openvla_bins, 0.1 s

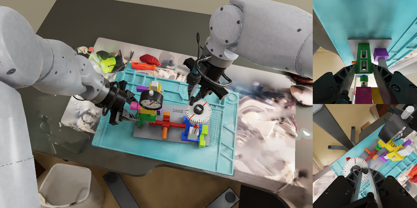R 102 -14 696, -28 63 73, -61 -70 37, 12. L -52 31 780, 63 44 64, 13 -87 47, 36. Camera 790, 0 -48 -88

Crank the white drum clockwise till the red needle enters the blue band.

129 128 128 128 128 128 0 128 128 128 128 128 128 0
